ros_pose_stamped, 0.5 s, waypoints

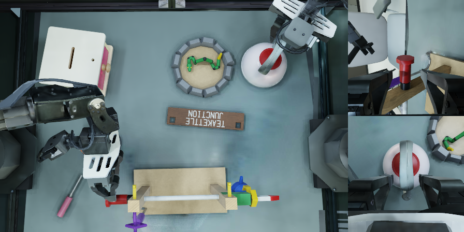R 272 -278 117, -35 22 -91, 53 85 0, 41. L -75 124 193, -77 -1 -64, 64 2 -77, 41. Camera 2 -8 858, 12 0 -99, -1 -100 0
right_pose: {position: {x: 0.2715, y: -0.2782, z: 0.1171}, orientation: {x: -0.272, y: -0.939, z: -0.059, w: 0.203}}
right_gripper: {position: 0.0406}
left_pose: {position: {x: -0.0746, y: 0.1244, z: 0.1934}, orientation: {x: -0.632, y: -0.649, z: 0.300, w: 0.300}}
left_gripper: {position: 0.0414}

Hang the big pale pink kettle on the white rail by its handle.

right_pose: {position: {x: 0.2715, y: -0.2772, z: 0.1197}, orientation: {x: -0.272, y: -0.939, z: -0.059, w: 0.203}}
right_gripper: {position: 0.0000}
left_pose: {position: {x: -0.0746, y: 0.1241, z: 0.1934}, orientation: {x: -0.631, y: -0.649, z: 0.300, w: 0.301}}
left_gripper: {position: 0.0417}
